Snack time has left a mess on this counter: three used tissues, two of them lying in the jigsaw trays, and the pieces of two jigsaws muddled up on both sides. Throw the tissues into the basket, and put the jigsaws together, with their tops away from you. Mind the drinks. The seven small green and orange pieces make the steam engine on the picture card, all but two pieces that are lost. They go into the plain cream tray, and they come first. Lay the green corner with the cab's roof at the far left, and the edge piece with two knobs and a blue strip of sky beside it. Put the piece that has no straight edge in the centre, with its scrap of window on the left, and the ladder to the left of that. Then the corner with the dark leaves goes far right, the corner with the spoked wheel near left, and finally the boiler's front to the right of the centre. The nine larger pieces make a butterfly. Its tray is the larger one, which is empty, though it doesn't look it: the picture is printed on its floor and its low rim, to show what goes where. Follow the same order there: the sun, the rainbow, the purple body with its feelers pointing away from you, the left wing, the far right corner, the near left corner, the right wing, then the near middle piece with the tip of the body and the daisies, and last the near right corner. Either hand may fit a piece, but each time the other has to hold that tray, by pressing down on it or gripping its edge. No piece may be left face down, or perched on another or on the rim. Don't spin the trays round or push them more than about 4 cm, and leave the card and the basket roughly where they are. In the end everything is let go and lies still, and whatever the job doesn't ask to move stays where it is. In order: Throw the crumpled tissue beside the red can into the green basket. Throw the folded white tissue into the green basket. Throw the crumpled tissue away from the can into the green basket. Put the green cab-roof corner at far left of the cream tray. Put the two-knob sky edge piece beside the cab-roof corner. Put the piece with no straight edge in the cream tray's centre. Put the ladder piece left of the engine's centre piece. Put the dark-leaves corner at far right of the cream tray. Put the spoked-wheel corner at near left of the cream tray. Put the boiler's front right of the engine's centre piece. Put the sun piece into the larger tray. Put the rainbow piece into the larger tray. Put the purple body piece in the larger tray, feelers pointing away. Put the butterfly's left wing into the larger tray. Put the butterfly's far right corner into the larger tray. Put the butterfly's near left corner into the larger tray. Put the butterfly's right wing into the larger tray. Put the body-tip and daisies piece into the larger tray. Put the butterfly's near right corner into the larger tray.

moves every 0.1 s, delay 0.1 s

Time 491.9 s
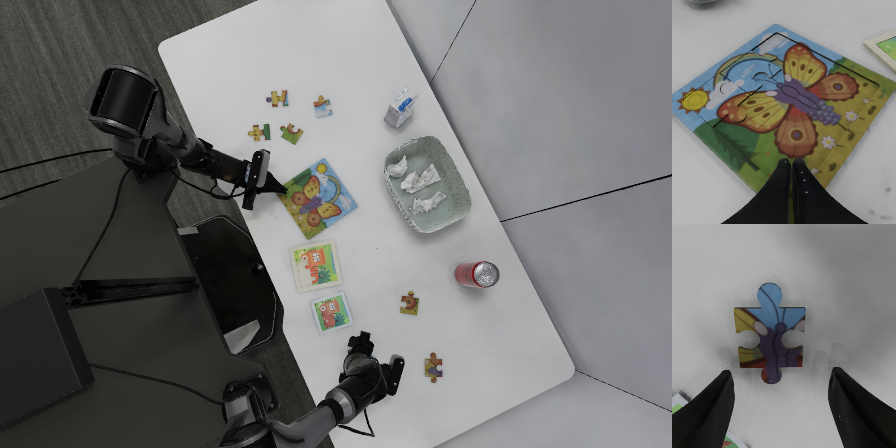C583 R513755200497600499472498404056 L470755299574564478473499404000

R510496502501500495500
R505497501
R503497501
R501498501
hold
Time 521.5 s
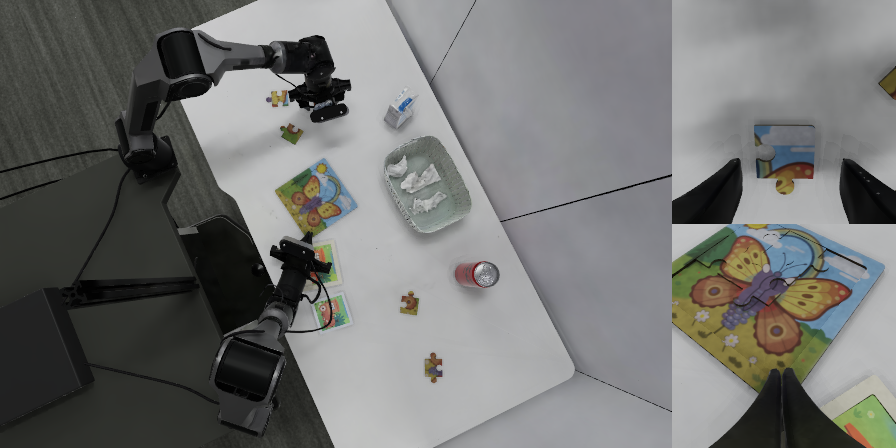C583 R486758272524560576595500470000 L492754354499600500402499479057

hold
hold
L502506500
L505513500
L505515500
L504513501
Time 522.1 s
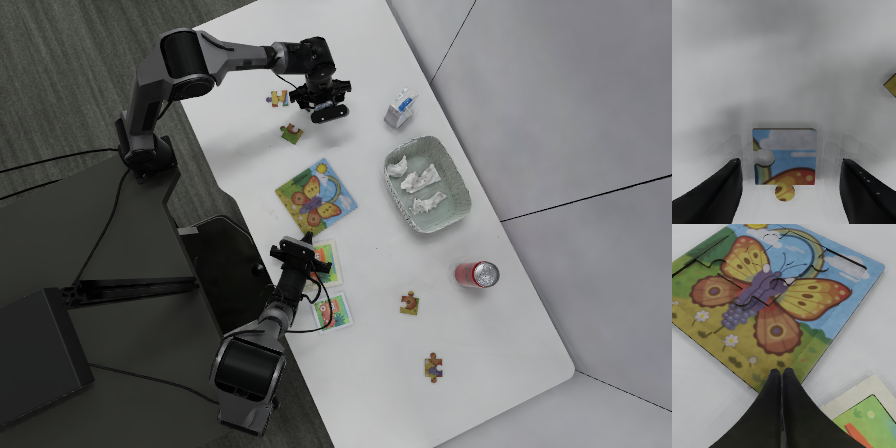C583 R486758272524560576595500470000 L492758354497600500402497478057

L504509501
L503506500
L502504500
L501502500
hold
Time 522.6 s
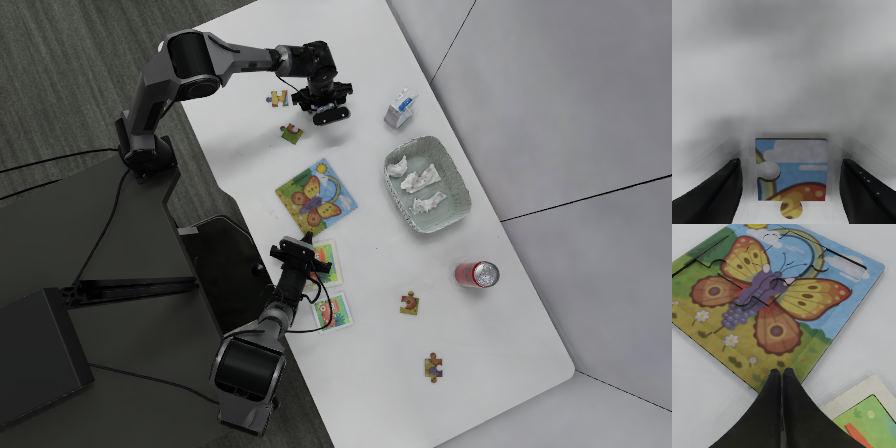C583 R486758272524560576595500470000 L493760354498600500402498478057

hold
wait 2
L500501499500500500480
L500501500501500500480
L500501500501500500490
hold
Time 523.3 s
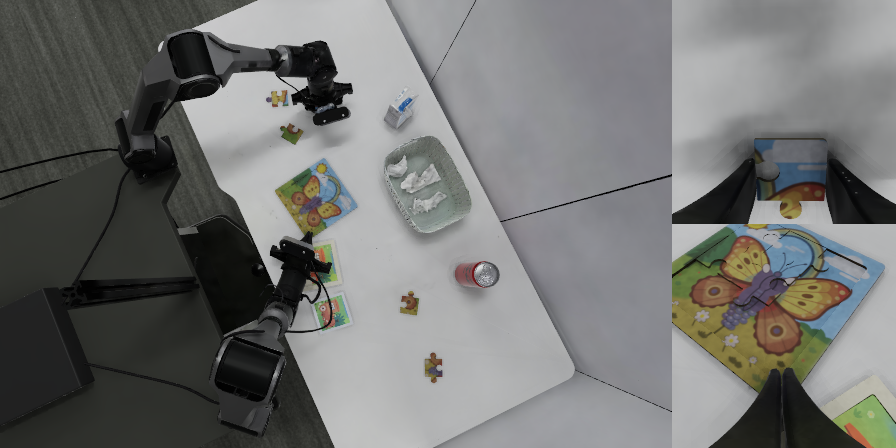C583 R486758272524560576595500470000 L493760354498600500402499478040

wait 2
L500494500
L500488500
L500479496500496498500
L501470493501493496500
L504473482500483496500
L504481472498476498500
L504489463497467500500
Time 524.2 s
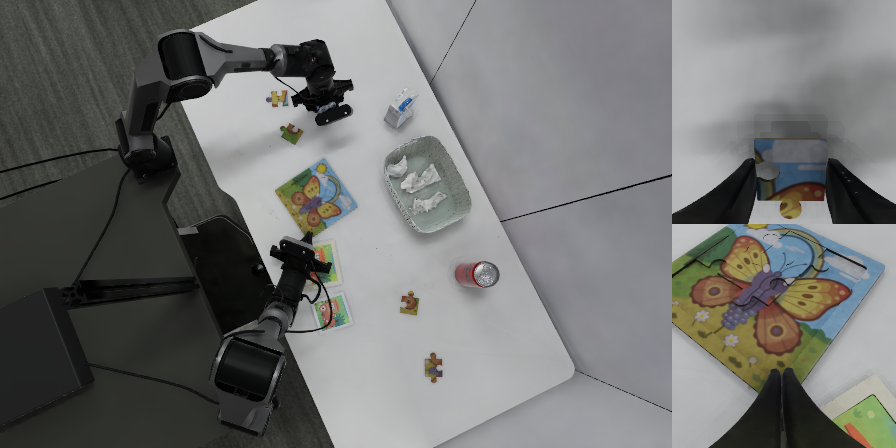C583 R486758272524560576595500470000 L495754350502600501407503464040

L503492458496462501500
L504492455496458501500
L504493454496457501500
L504493453496456501500
L503493454495456501500
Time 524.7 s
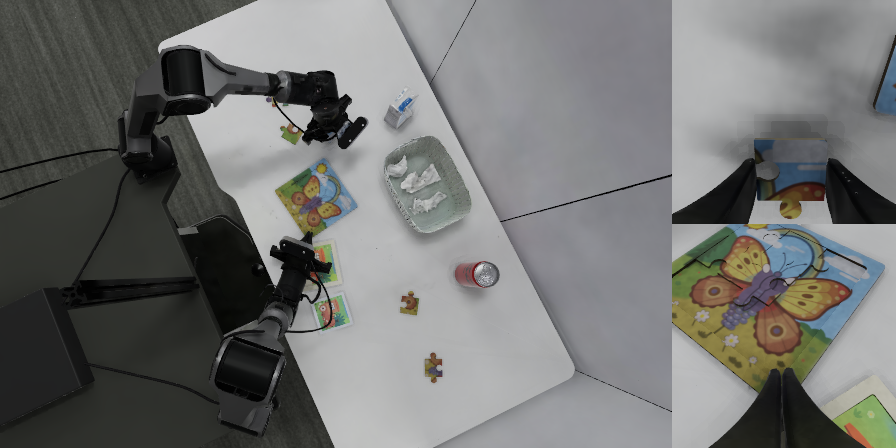C583 R486758272524560576595500470000 L497755333502600499440501420040

L504494454495456501500
L505495454495456501500
L505496454495456502500
L505496454495456502500
L505496454495456502500
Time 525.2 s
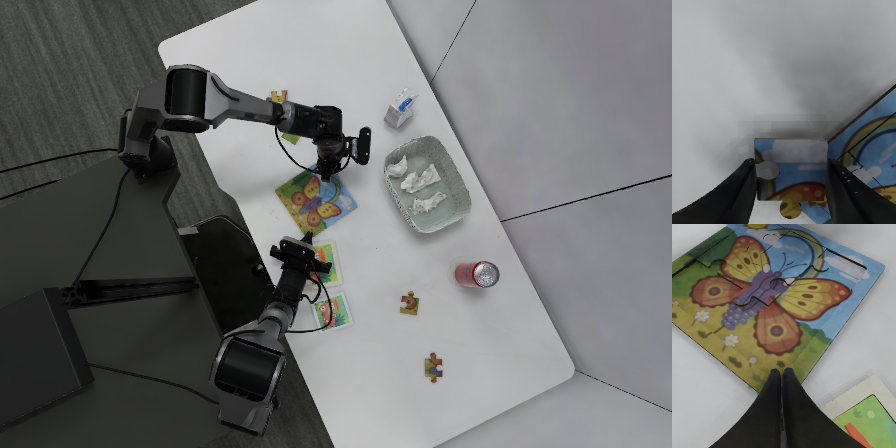C583 R486758272524560576595500470000 L499755314503600496498496400040

L505496454495456501500
L505496457495459501500
L504496461495463501500
L504495471496472501500
L503494480497480500500
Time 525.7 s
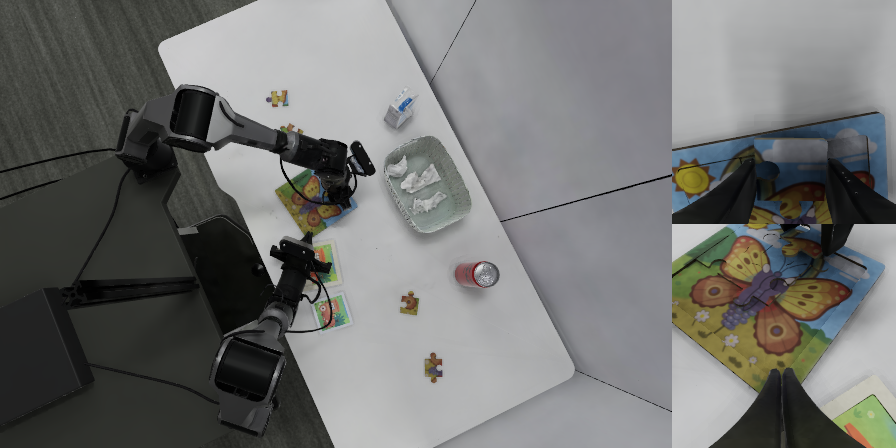C583 R486758272524560576595500470000 L501756297505600494552492415040

L503497486500489502500
L503501489503495504500
L501500492503498504500
L498497497502500503500
L498494499
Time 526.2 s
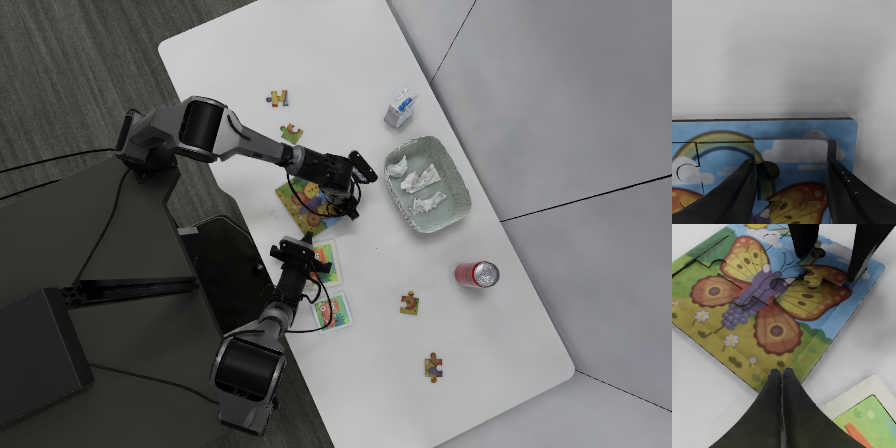C583 R486758272524560576595500470000 L502758293503600495558495419040

L499493500
L499493500
L500493500
L500494500
L500496500
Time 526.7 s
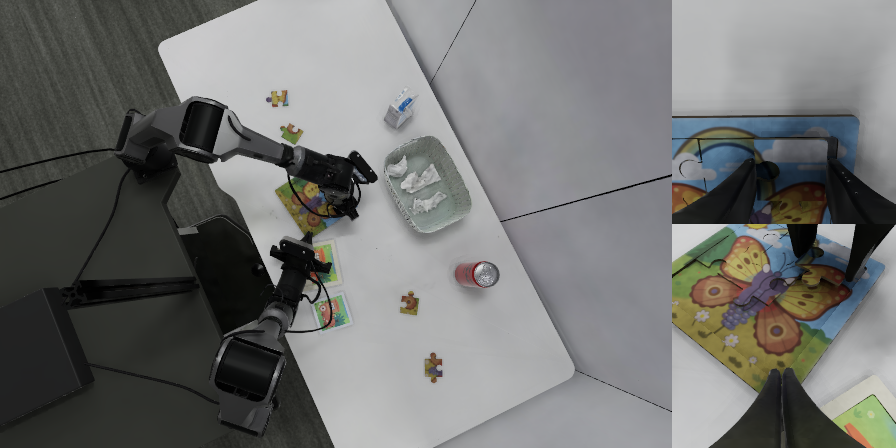C583 R486758272524560576595500470000 L502757294502600496558495418040

L500497499
L500498499
L500498499
L501498500
L501498500
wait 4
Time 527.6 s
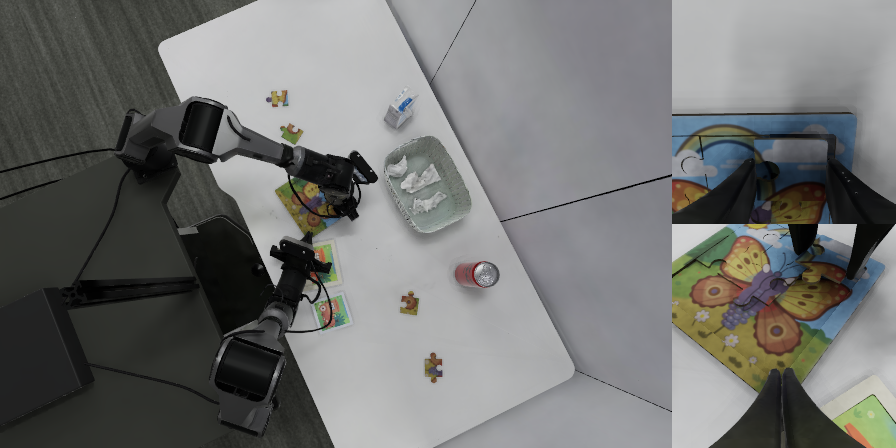C583 R486758272524560576595500470000 L502757293502600496558496418040

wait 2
L500502498501500501500
L501504496502500502500
L501506495503500502500
L500510495503500503500
L498511497502500504500
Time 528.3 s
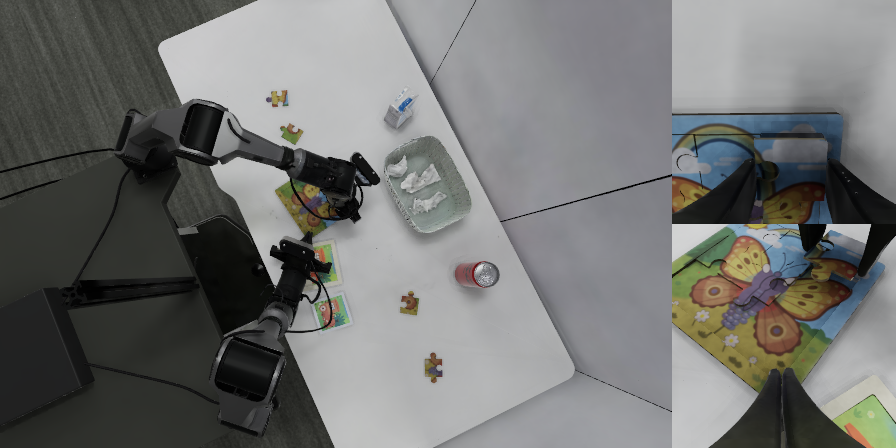C583 R486758272524560576595500470000 L504756292502600498558497418040

L498509499501500503500
L498508500
L498507500
L498507500
L498507500
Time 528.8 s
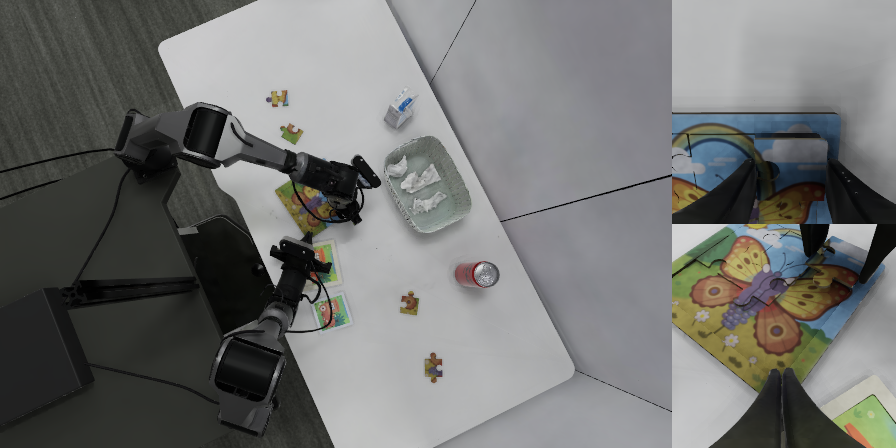C583 R486758272524560576595500470000 L503757292500600499558499418040

L498506500
L498504500
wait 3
L499501500501500501500
L499501500502500502500
hold
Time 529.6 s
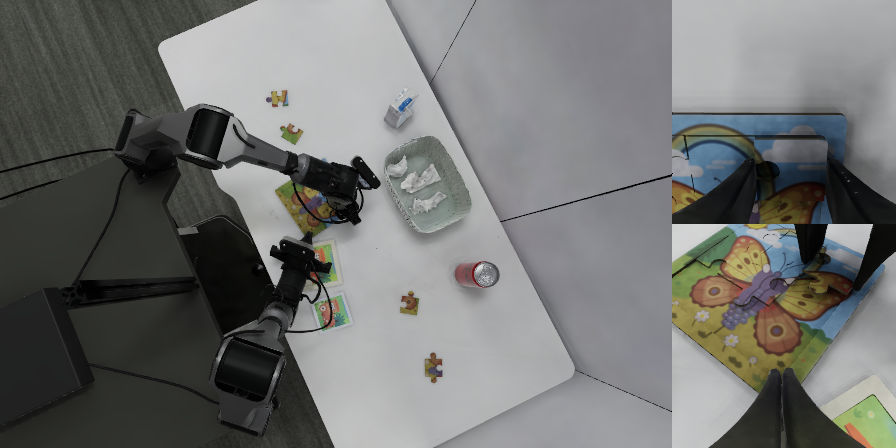C583 R486758272524560576595500470000 L503758292498600500558500418040

hold
hold
hold
hold
hold
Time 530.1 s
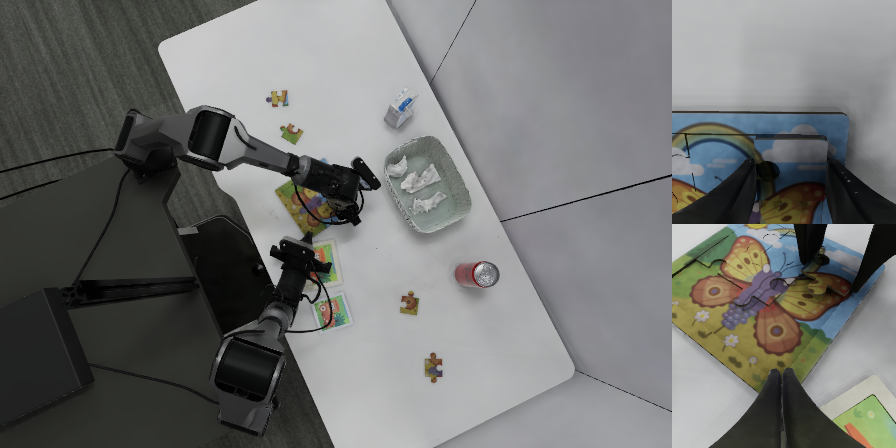C583 R486758272524560576595500470000 L503758292498600500558502418040

hold
hold
L500500500500500500508
L500500500500500500508
L500500500500501500505
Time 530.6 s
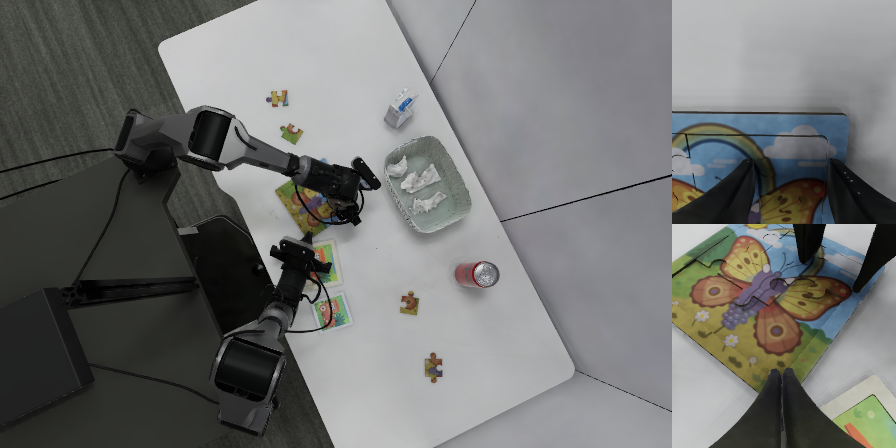C583 R486758272524560576595500470000 L503758292498600500558502418046

hold
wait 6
L500494500
L500489500
L496483506500499499524
L492479511499498498524
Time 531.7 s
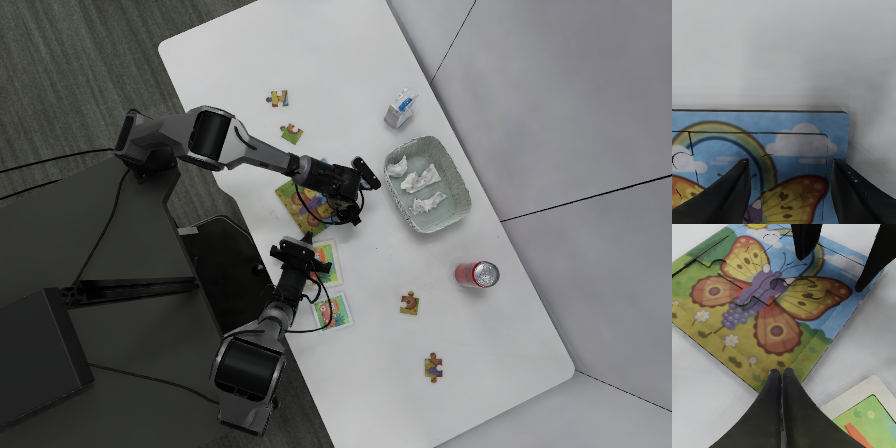C583 R486758272524560576595500470000 L502757292497600501558502418057

L482482528499494499512
L473489541499491500500
L465495557499487500500
L461497564499484499500
L459497567499482497500
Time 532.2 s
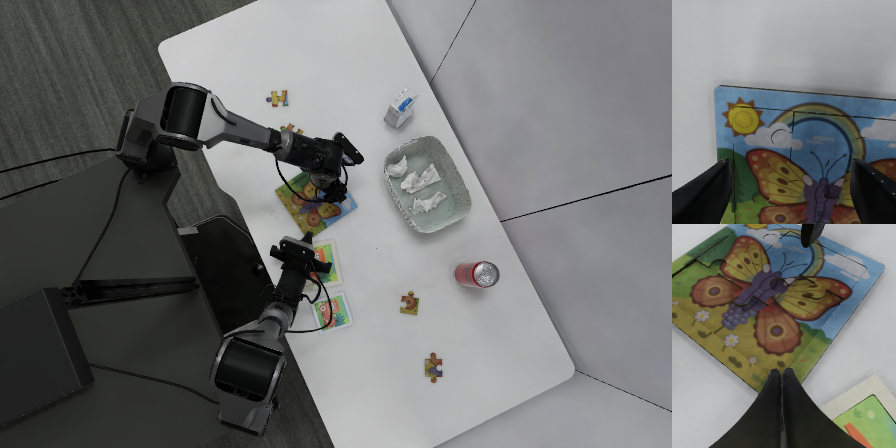C583 R486758272524560576595500470000 L489752309493600501567505426069

L459497567498480496500
L463497561499480494500
L466497555499481494500
L476500540499485494500
L485504526500490495500
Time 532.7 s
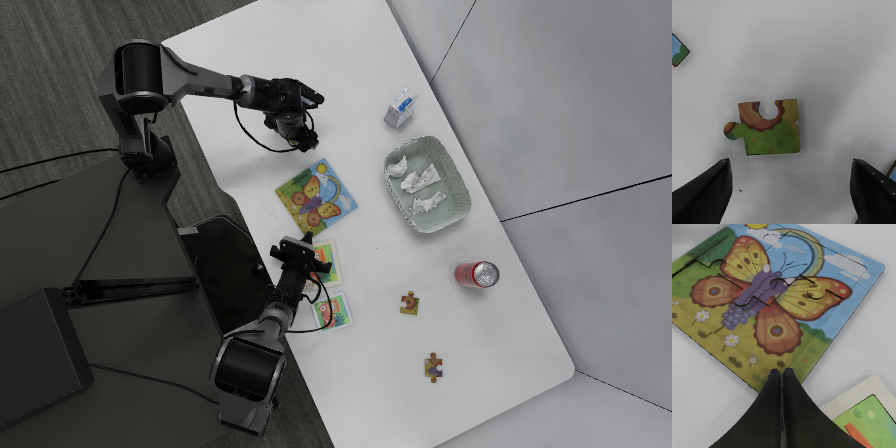C583 R486758272524560576595500470000 L472752334497600499584502446069

L494506512500494496500
L499506505499497497500
L501503502499498497500
L501502501499498497500
hold
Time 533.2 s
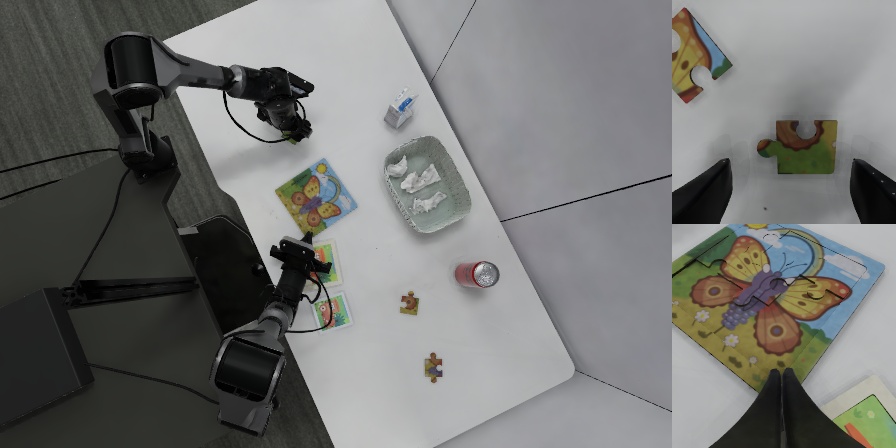C583 R486758272524560576595500470000 L470754337499600499586500449069

hold
hold
hold
hold
hold
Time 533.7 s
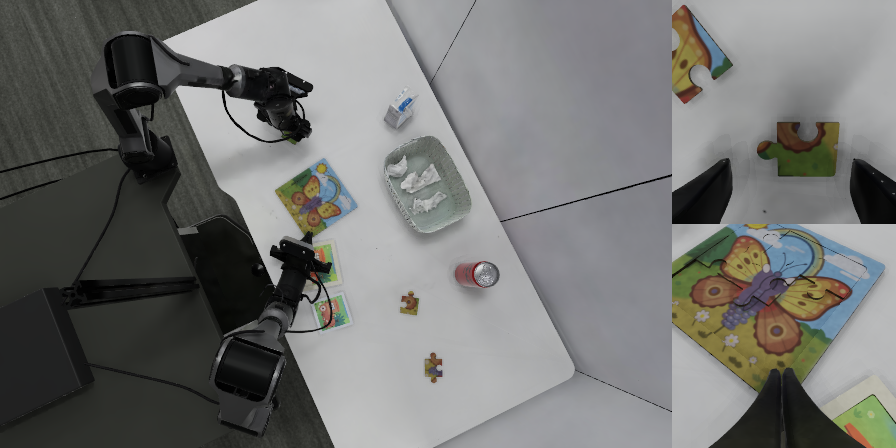C583 R486758272524560576595500470000 L470754337500600498587499451069

hold
hold
hold
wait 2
L502506500
L505512500
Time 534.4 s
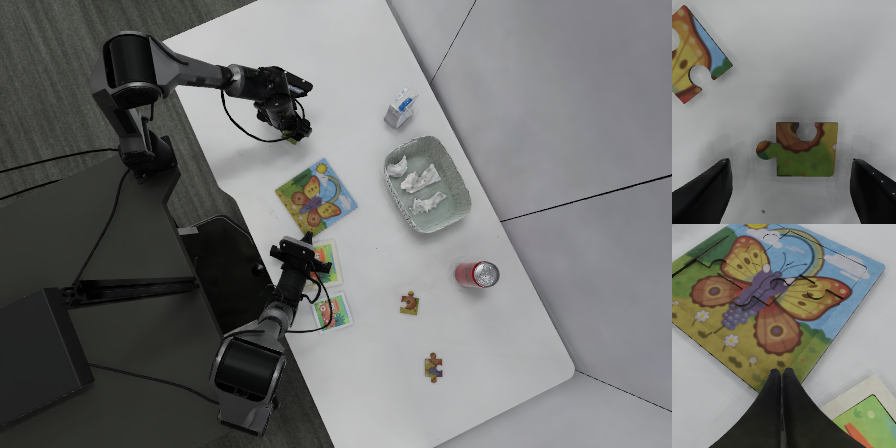C583 R486758272524560576595500470000 L471754337502600498587498451069

L504515499
L501517499
L500515499
L499513499
L498510499
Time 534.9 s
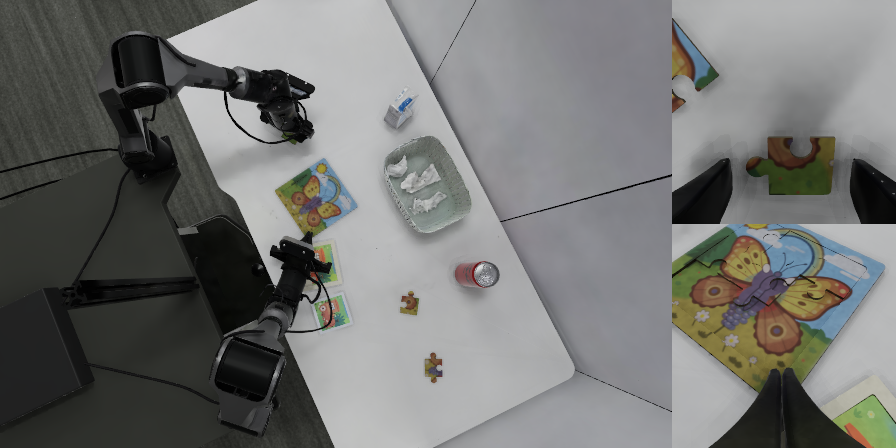C583 R486758272524560576595500470000 L472758337503600499587497451069

L498507499
L498506499
L498505499
L498505499
L498505499
L499504499
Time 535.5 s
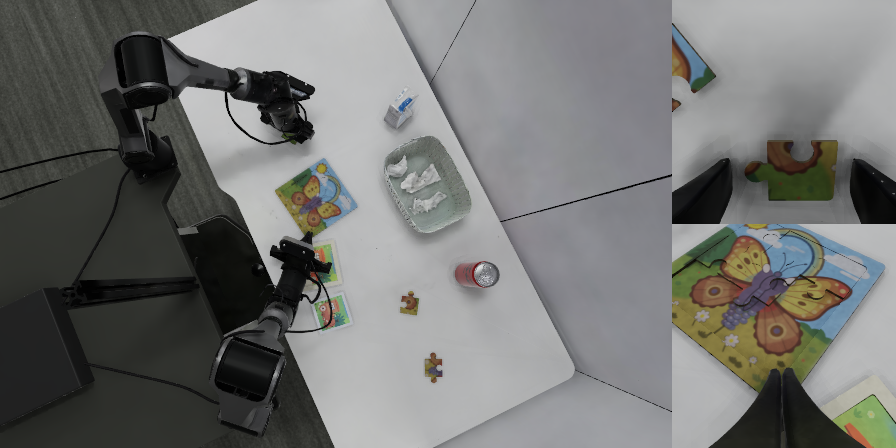C583 R486758272524560576595500470000 L472759337502600498587498451069

L499502499
hold
hold
hold
L500500500500500500482
L500500500500500500482
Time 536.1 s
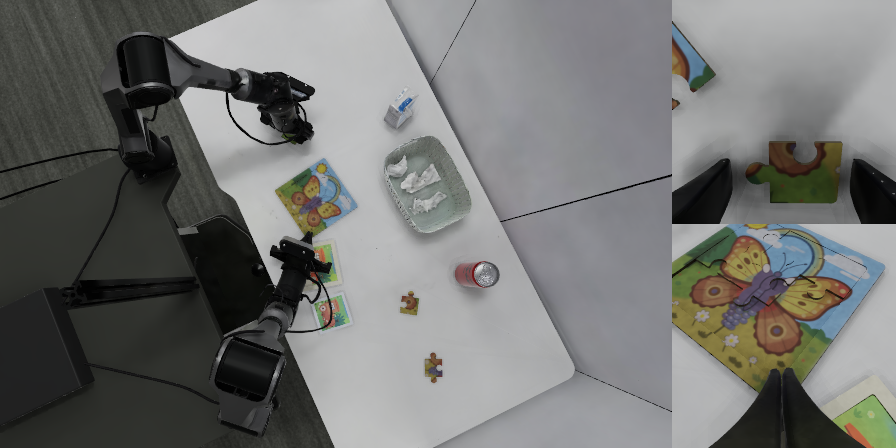C583 R486758272524560576595500470000 L472760337501600498587498451061

L500500500500500500490
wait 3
L500494500
L500487500
L501479498501505497500
L503471495502509494500
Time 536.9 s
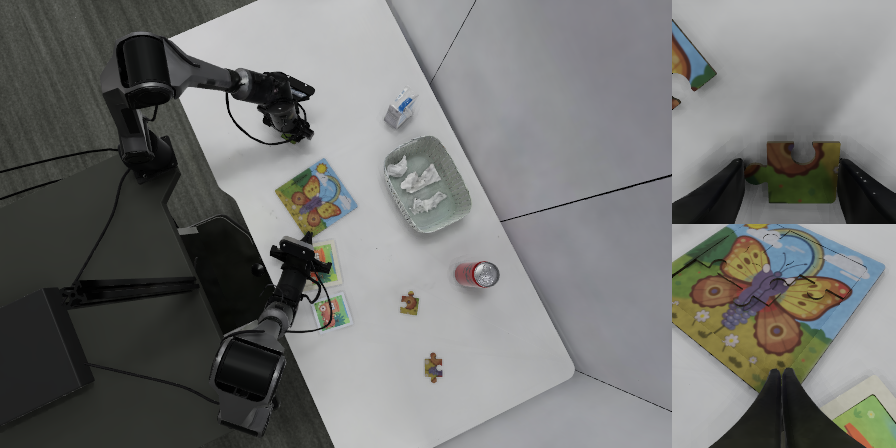C583 R486758272524560576595500470000 L471758337502600498587498451054

L503476488502520495500
L501486481502530498500
L499494474502540500500
L499496470502546501500
L500496468502550500500
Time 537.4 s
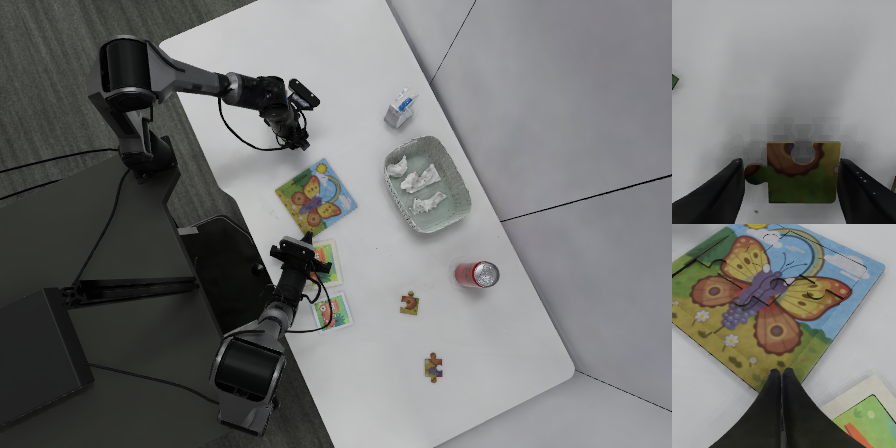C583 R486758272524560576595500470000 L473753328506600498553496416054

L500497468502551500500
L500497468502551499500
L501497467502551499500
L501498467502551499500
L501499467502551499500
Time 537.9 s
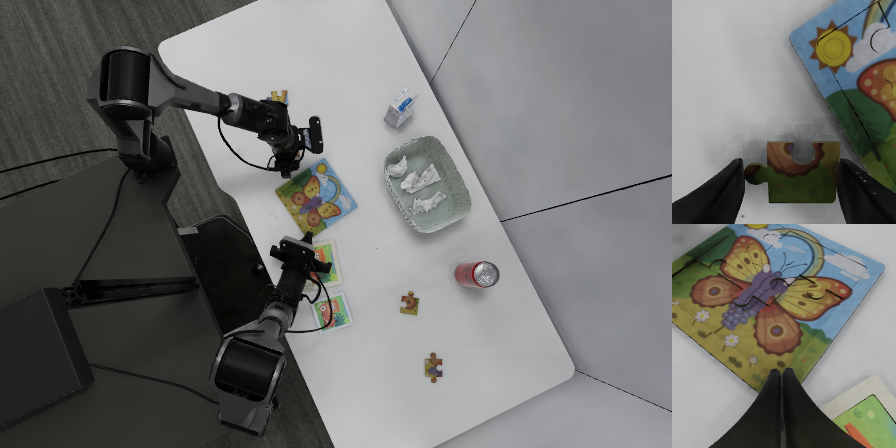C583 R486758272524560576595500470000 L473753316504600497484497401054

L502499468502550498500
L503500468501550498500
L503500470501546497500
L504499473501542497500
L504499479501531497500
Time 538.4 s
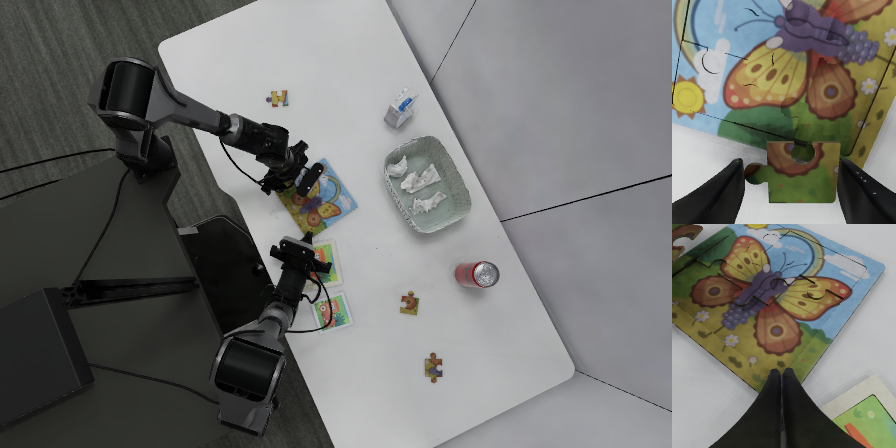C583 R486758272524560576595500470000 L473754305503600495427499431054

L505498485501522497500
L506502489502512500500
L507505490504505502500
L505504493503502502500
L502501497
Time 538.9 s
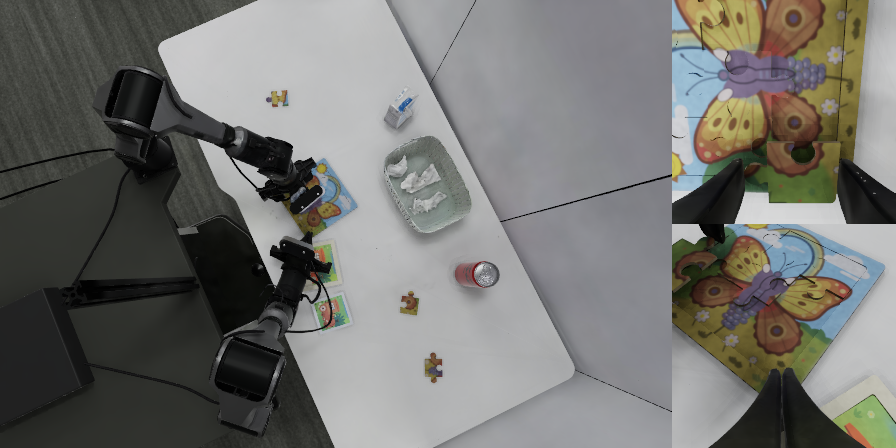C583 R486758272524560576595500470000 L476756300503600497418500442054

hold
L500498500
L500498500
hold
hold
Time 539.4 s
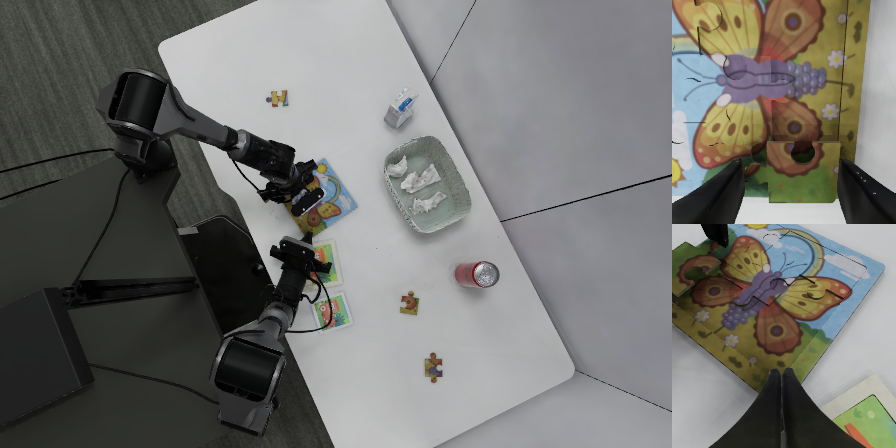C583 R486758272524560576595500470000 L476756300502600497418500442054

hold
hold
hold
L501503498501500501500
L502506496502501502500
L502507495503501502500
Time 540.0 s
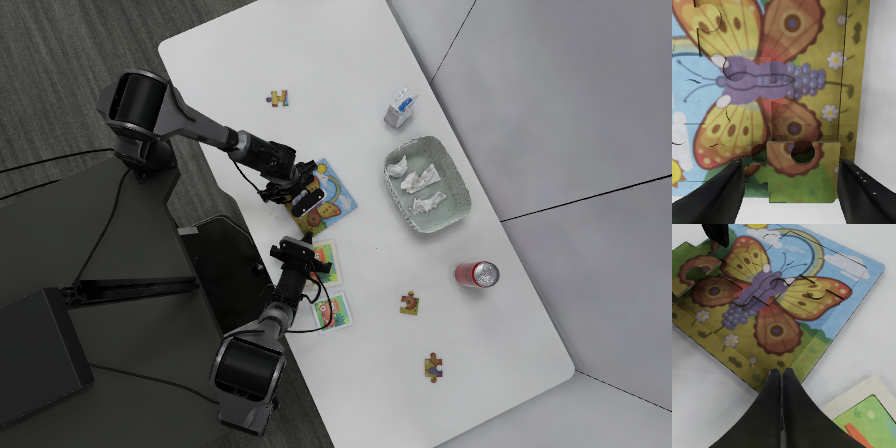C583 R486758272524560576595500470000 L476756299501600499418500443054

L501507496503500502500
L501505498
L500503500
hold
hold
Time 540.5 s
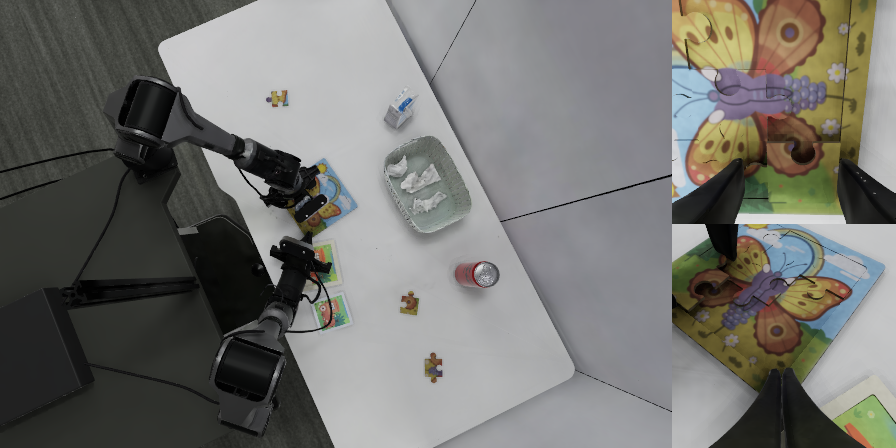C583 R486758272524560576595500470000 L476758299499600501418500443054

hold
L500500500500500500508
L500500500500500500508
L500500500500500500505
hold
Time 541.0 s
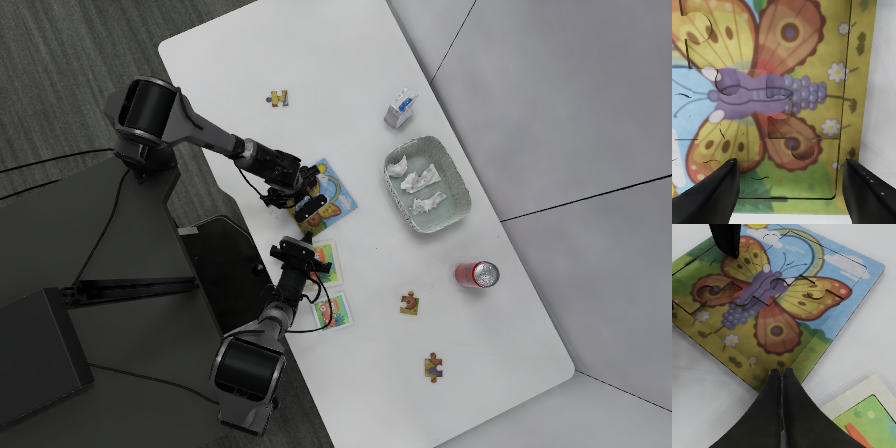C583 R486758272524560576595500470000 L476758299499600501418500443060

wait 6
L500494500
L500489500
L499483504499496499510
L499478507498491496510
L498482518498478497505
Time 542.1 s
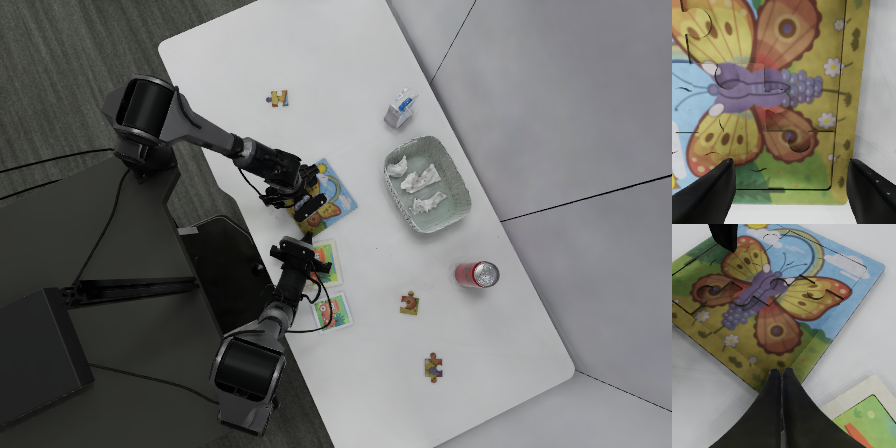C583 R486758272524560576595500470000 L476754299500600501419500441069

L494490528499467499500
L490496538499455501500
L488497543498449502500
L488497546498445501500
L489497546499443501500
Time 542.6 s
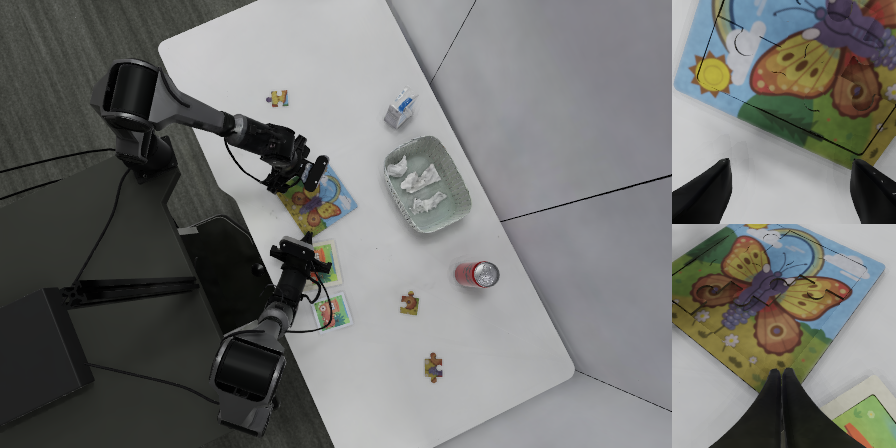C583 R486758272524560576595500470000 L472752316498600500474500403069

L488497545499441500500
L488497544499441500500
L488497544499441499500
L489497544499441499500
L489497544499441498500
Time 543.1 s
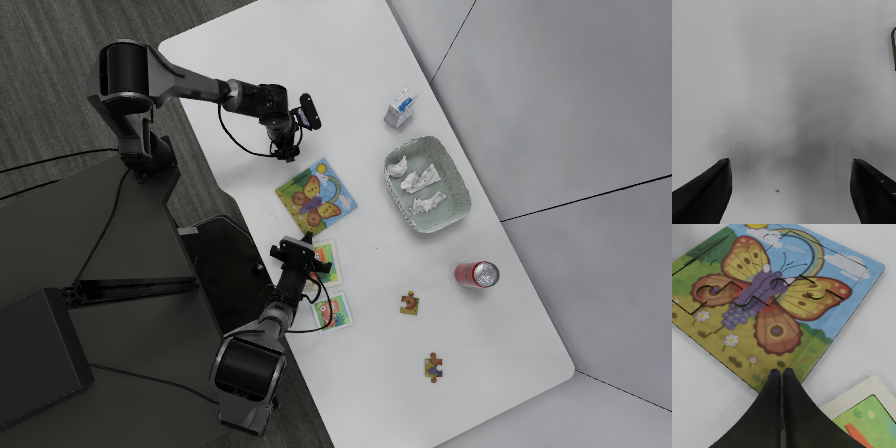C583 R486758272524560576595500470000 L468752334498600499555501416069

L489497544499441498500
L489497544499441498500
L489497544499440497500
L491497541499445497500
L493497537500451497500
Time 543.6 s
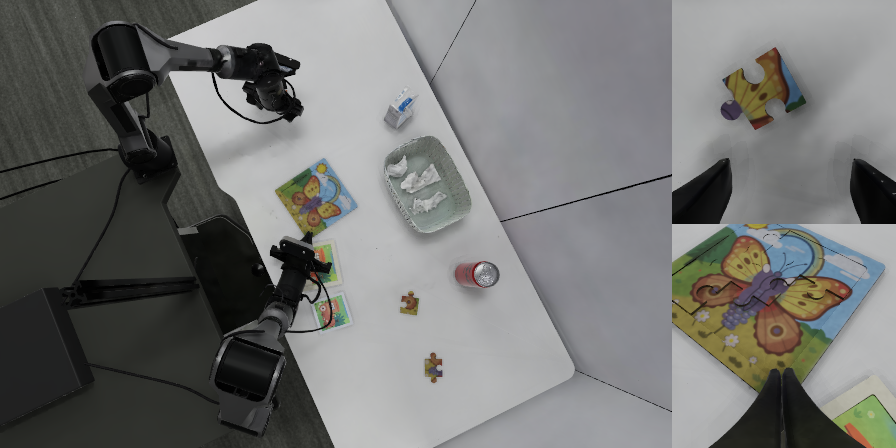C583 R486758272524560576595500470000 L463752352500600499598500482069

L496500527500464497500
L497504519500475498500
L500506510500486498500
L502506505500493498500
L503504503500497498500
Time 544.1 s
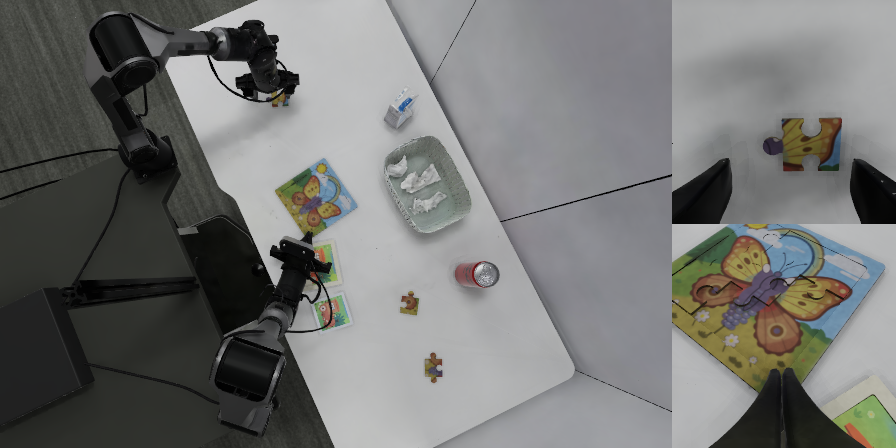C583 R486758272524560576595500470000 L462753358500600499600500510069

L503503502
L502502501
L502501501
L502501501
L502501501
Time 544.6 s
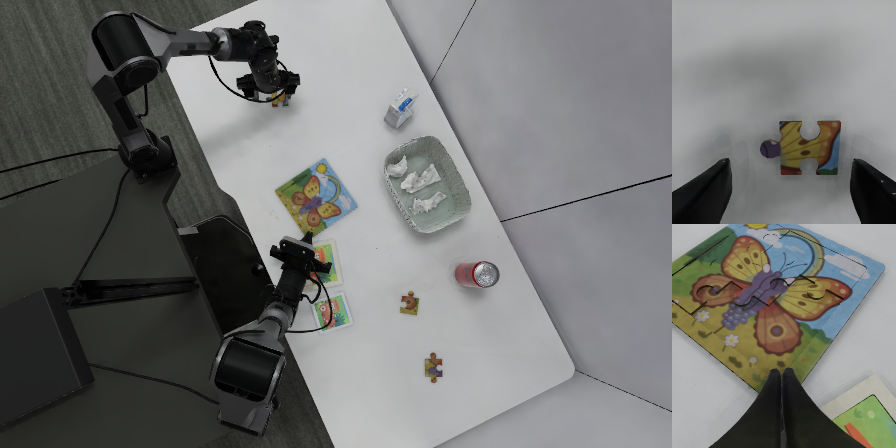C583 R486758272524560576595500470000 L462754358501600499599499510069

hold
hold
hold
hold
hold
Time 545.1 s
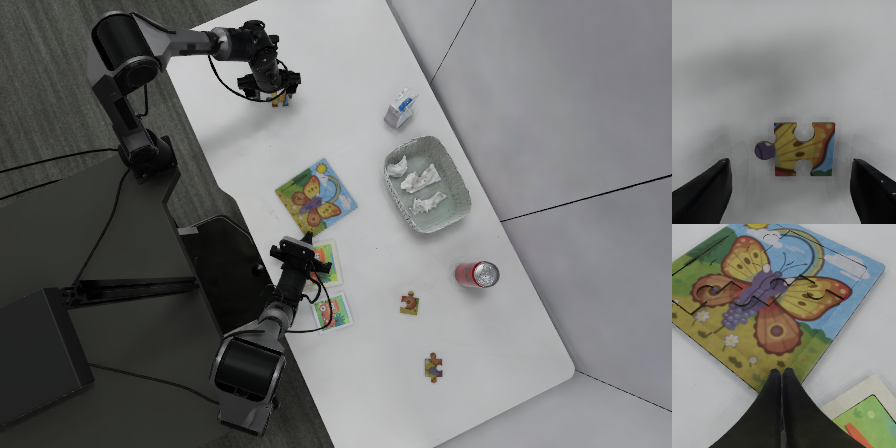C583 R486758272524560576595500470000 L462754358502600499599498511069

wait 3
L502506501
L503513501
L503516501
L502514501
L501510500
L501508500
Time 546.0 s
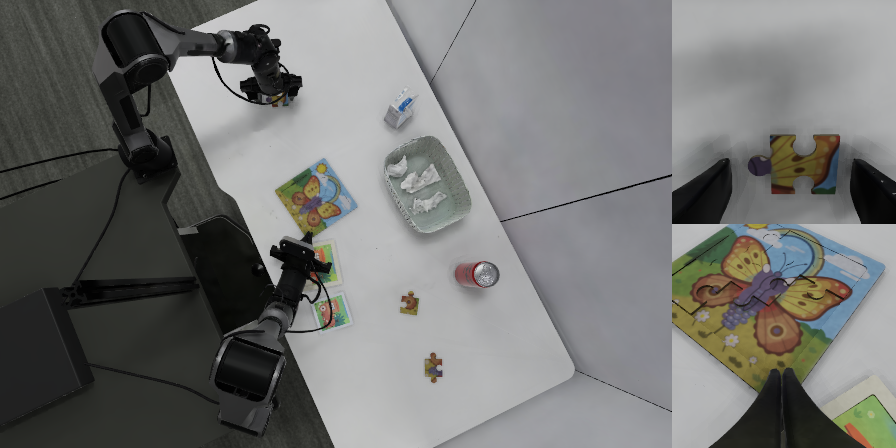C583 R486758272524560576595500470000 L463759358502600499599498511069

L501505500
L501502500
hold
hold
L500501500500499500482
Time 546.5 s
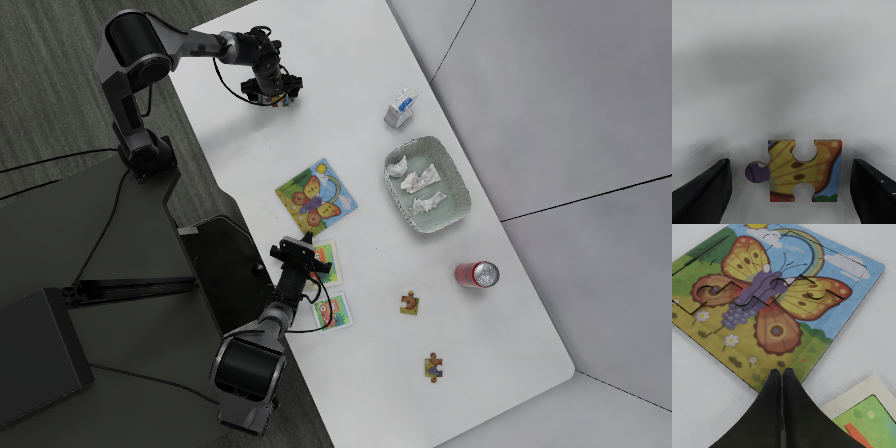C583 R486758272524560576595500470000 L463760358502600499599498511066

L500501500500499500482
L501501500500500500490
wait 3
L500494500
L500488500
L503478494501502497500
L507469489503505494500
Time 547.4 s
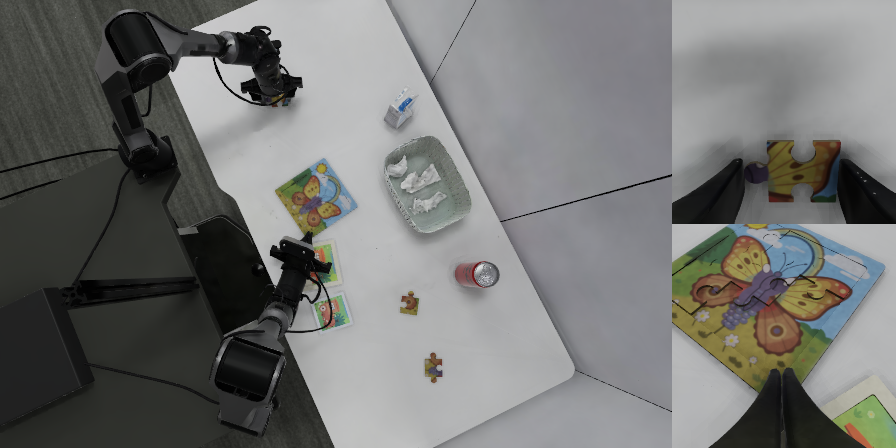C583 R486758272524560576595500470000 L463759358502600500599498511054

L513473473502513496500
L516483458500521500500
L520492443499528502500
L524494436498532502500
L527496433498534502500
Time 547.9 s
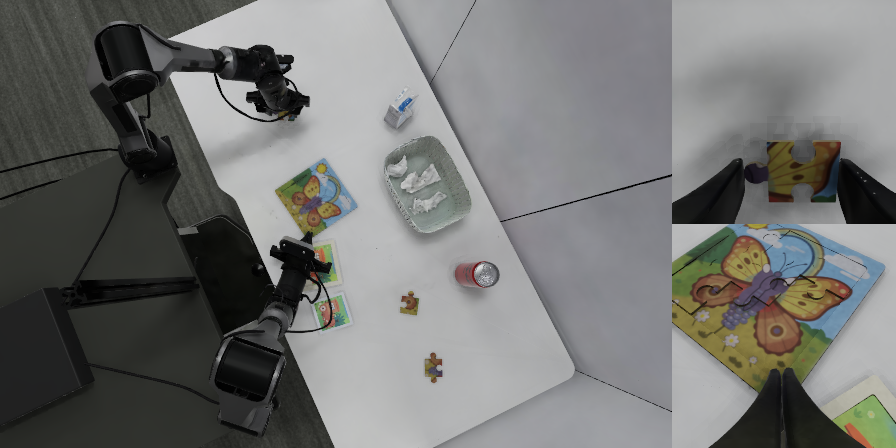C583 R486758272524560576595500470000 L471753342505600499599495484054

L527498432499534502500
L527499431499533501500
L527498431499532500500
L527498431499531499500
L526498432499530499500
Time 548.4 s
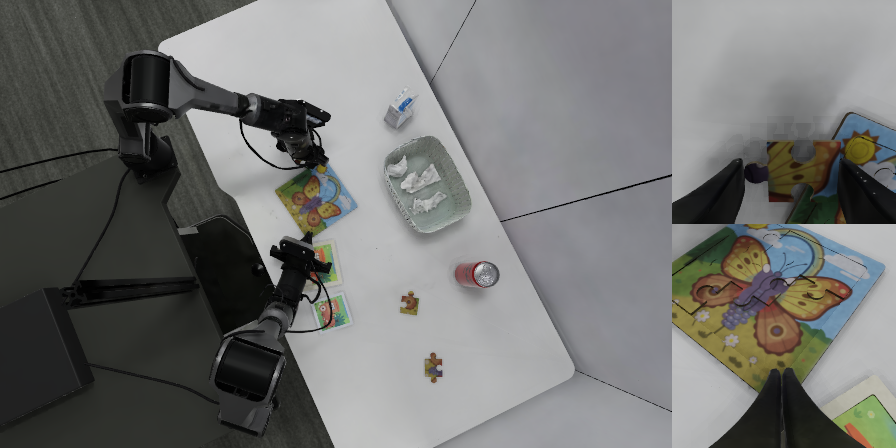C583 R486758272524560576595500470000 L484754313504600495581494441054

L524498437499527498500
L521498443499524498500
L515497459499517498500
L510497472500512499500
L505499483502506501500
